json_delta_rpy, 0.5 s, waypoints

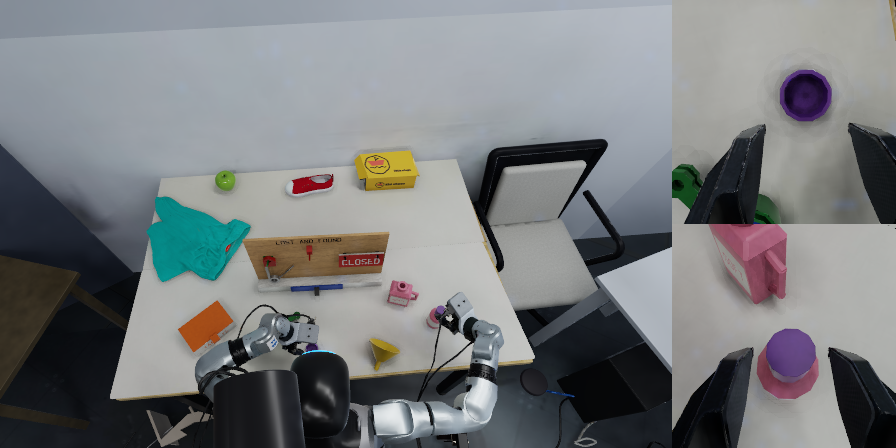R 292 -350 106, 64 42 -65, 55 -84 -1, 44. L 232 62 66, -6 -39 -92, -98 18 -1, 48. Camera -82 -23 1177, 55 -2 -84, -5 -100 -1

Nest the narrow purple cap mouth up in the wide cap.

{"right": {"position": {"x": 0.6, "y": 0.3, "z": 0.1}, "rotation": {"roll": 0.0, "pitch": 0.2, "yaw": 0.1}, "grip": 0.18}, "left": {"position": {"x": -1.5, "y": 0.3, "z": 8.4}, "rotation": {"roll": -0.5, "pitch": 0.6, "yaw": -0.5}, "grip": 0.61}}
